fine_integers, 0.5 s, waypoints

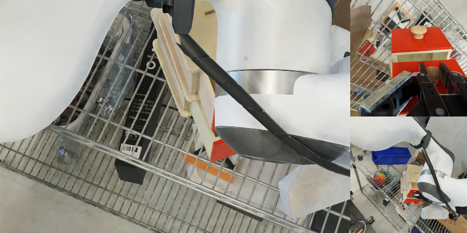R 621 -220 165, 16 31 -94, -72 68 10, 25. Camera 328 -244 888, 32 16 -93, 46 -89 0
62118,-22016,16499,-11054,26259,3327,2451

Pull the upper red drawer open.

61856,-22347,16149,-11182,26249,3429,0
